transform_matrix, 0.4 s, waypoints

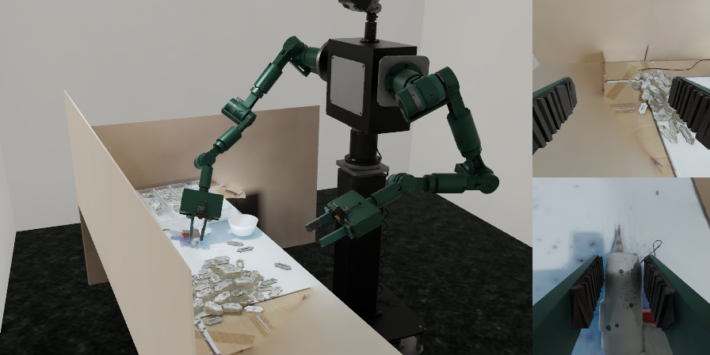R 569 -93 33, 31 49 -82, 95 -20 25, 34. L 352 468 263, 93 0 -38, 1 -100 3, 80. Camera 944 1679 916, -32 -88 -34, -94 34 0
right matrix: 0.040 0.949 0.312 0.569 0.852 -0.195 0.486 -0.093 0.522 0.247 -0.816 0.033; gripper: 0.034
left matrix: 0.378 0.011 0.926 0.352 0.032 -1.000 -0.001 0.468 0.925 0.030 -0.378 0.263; gripper: 0.080

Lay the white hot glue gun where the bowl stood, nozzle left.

right matrix: 0.007 0.955 0.298 0.571 0.853 -0.161 0.497 -0.093 0.522 0.251 -0.815 0.031; gripper: 0.023
left matrix: 0.380 0.011 0.925 0.352 0.031 -1.000 -0.001 0.468 0.924 0.029 -0.381 0.263
